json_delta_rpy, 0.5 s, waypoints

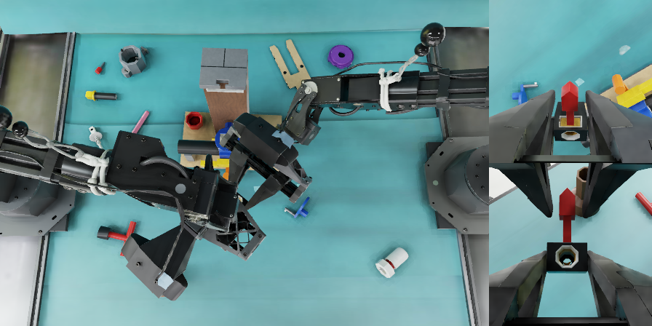R -56 19 182, -67 56 -49, 64 76 -1, 27. L -90 48 199, -1 0 -100, 65 76 -1, 22. Camera -158 -3 784, 26 2 -96, 0 -100 -2

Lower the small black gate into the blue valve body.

{"right": {"position": {"x": 0.1, "y": 0.1, "z": 0.0}, "grip": 0.00}, "left": {"position": {"x": -0.8, "y": -1.0, "z": -0.1}, "rotation": {"roll": -0.2, "pitch": 0.0, "yaw": -0.1}, "grip": 0.00}}
